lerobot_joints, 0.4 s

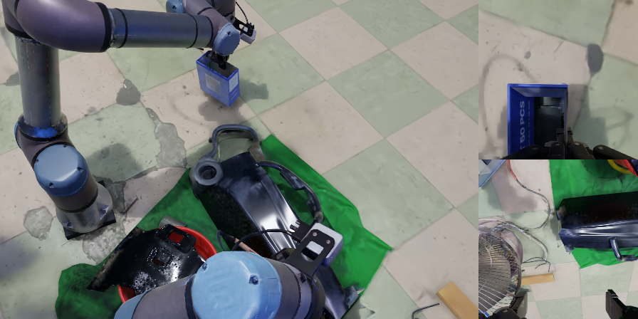R joints 76 -127 112 -104 -82 -12, 371 -240 441, 51 2 -86, -2 100 1, 88. L joints 103 -72 100 -119 -90 77, 530 590 127, 0 0 -100, 89 46 0, 4. Camera 175 -364 1121, 22 51 -83, 92 -39 0
{"right_j1.pos": 76.3, "right_j2.pos": -126.9, "right_j3.pos": 112.5, "right_j4.pos": -104.4, "right_j5.pos": -82.1, "right_j6.pos": -12.0, "right_grip.pos": 100, "left_j1.pos": 103.2, "left_j2.pos": -71.9, "left_j3.pos": 100.4, "left_j4.pos": -118.7, "left_j5.pos": -89.5, "left_j6.pos": 76.7, "left_grip.pos": 5}

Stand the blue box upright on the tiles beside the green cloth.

{"right_j1.pos": 76.3, "right_j2.pos": -126.9, "right_j3.pos": 112.5, "right_j4.pos": -104.4, "right_j5.pos": -82.1, "right_j6.pos": -12.0, "right_grip.pos": 100, "left_j1.pos": 103.2, "left_j2.pos": -70.9, "left_j3.pos": 101.5, "left_j4.pos": -120.6, "left_j5.pos": -89.5, "left_j6.pos": 76.7, "left_grip.pos": 4}
